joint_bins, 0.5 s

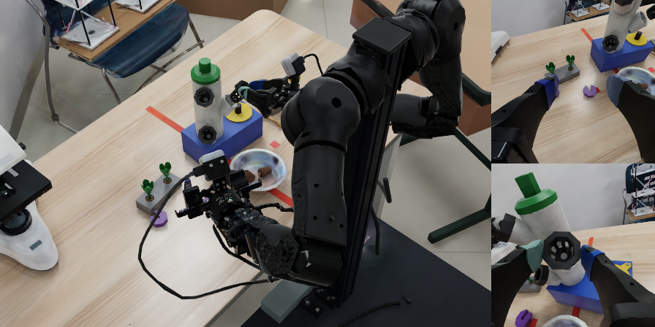R joints -13 12 -25 95 24 -7 20, 321 -45 207, 96 28 -5, 25 -91 -32, 40. L joints 55 -53 -7 115 -37 -1 -21, 213 204 210, 88 -36 -31, -38 -92 0, 52. Camera -372 735 1126, 45 -50 -74, -74 -67 0

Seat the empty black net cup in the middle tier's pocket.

133 127 129 121 133 133 128 0 128 128 128 128 128 128 128 133
